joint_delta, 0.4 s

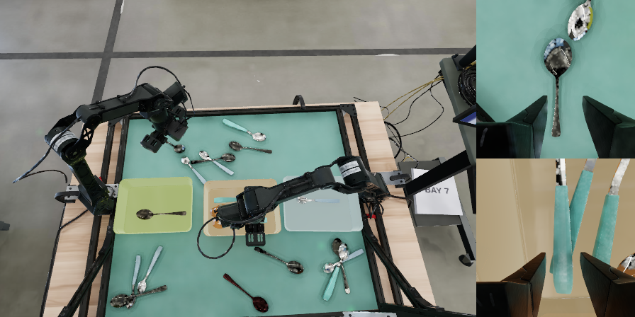R joints 10 126 97 -62 0 12, -73 -56 37, 1 -3 -100, 100 -2 1, 31. L joints 46 105 75 -62 0 78, 230 240 85, -2 2 -100, -85 53 3, 32. Camera -254 4 988, 40 -2 -92, -5 -100 0

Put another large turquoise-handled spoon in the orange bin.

R502503504500501498502 L527509488517495542501
